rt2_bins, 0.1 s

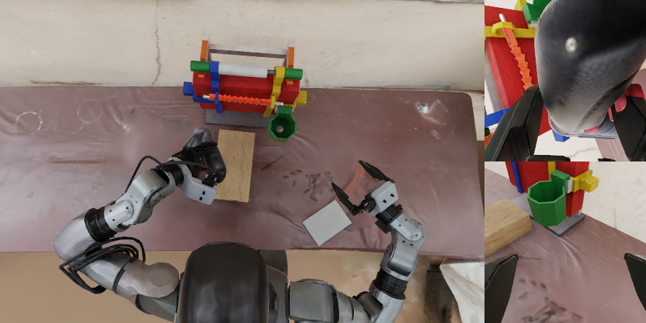R 253 -266 196, 75 59 -31, 63 -78 4, 81. L 283 69 234, 52 -55 -65, -55 36 -75, 49. Camera 158 2 860, 17 -1 -98, 4 -100 2

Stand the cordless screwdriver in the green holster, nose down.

0 128 130 130 131 124 130 0 128 115 133 121 123 122 236
